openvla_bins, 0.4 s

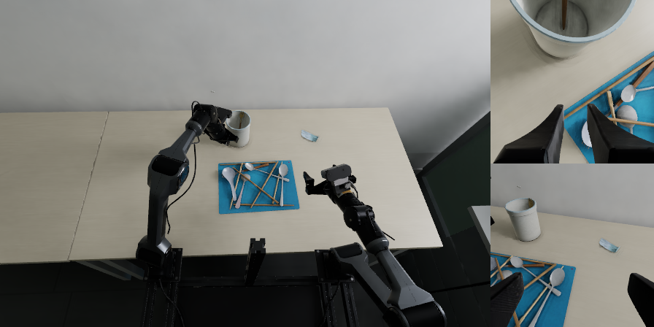R 253 29 919, -24 -53 81, 97 -22 15, 100. L -84 -90 1118, 24 36 90, 88 32 -36, 23. Camera 1046, 2 -51 -86

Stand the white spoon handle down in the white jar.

128 128 128 128 128 128 255 116 159 128 99 147 108 59
